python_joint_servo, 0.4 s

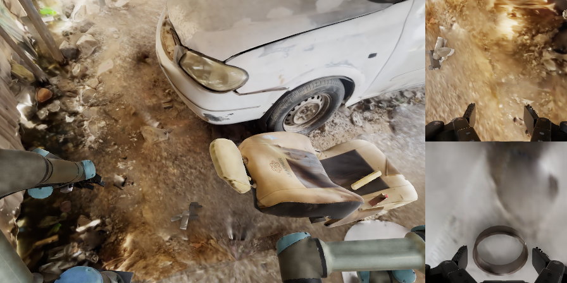R joints 4 -11 101 -198 -87 -10, 190 -910 -166, 8 -30 -95, 97 26 0, 83. L joints 114 -61 119 -144 -114 15, 443 548 153, 10 -40 -91, -15 90 -41, 64. Camera -51 -57 1171, 63 4 -78, 7 -100 0
right.servo_j([0.074, -0.198, 1.766, -3.456, -1.524, -0.170])
right.gripper.move(0.083)
left.servo_j([1.981, -1.065, 2.080, -2.522, -1.995, 0.265])
left.gripper.move(0.064)

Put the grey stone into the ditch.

right.servo_j([0.074, -0.295, 1.862, -3.454, -1.523, -0.177])
right.gripper.move(0.064)
